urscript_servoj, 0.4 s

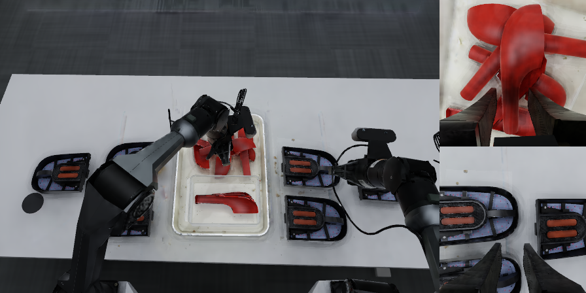R joints -9 70 -43 5 44 -6, 268 -315 151, 37 -3 -93, -8 -100 0, 24. L joints -35 126 -103 0 60 35, 389 3 63, 14 -9 -99, -96 -24 -11, 35. Camera 1 -2 856, 43 1 -90, 0 -100 -2
servoj([-0.1485, 1.2167, -0.7540, 0.0852, 0.7725, -0.1040]) # right
rq_move(193) # right
servoj([-0.6085, 2.1914, -1.7907, 0.0058, 1.0458, 0.6153]) # left
rq_move(165) # left

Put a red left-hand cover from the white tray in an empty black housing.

rq_move(192) # right
servoj([-0.5961, 2.2283, -1.8189, -0.0072, 1.0635, 0.6328]) # left
rq_move(163) # left
